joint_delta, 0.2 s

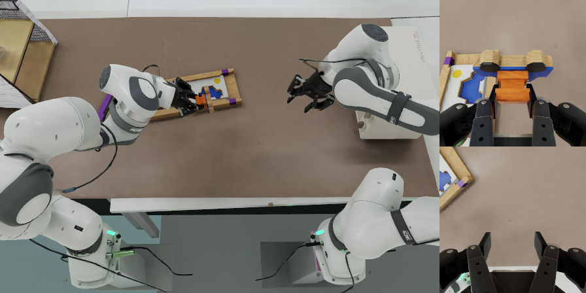R joints 60 -47 -44 -150 -13 121 53, 358 -266 199, -2 37 -93, -37 -86 -34, 62. L joints -30 -14 -16 -146 -79 152 107, 398 52 155, 19 -68 -71, -98 -20 -7, 36. Camera -241 -13 1200, 42 0 -91, -1 -100 0

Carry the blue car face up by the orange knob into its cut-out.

R463525539527447430518501 L497510477507546566547464
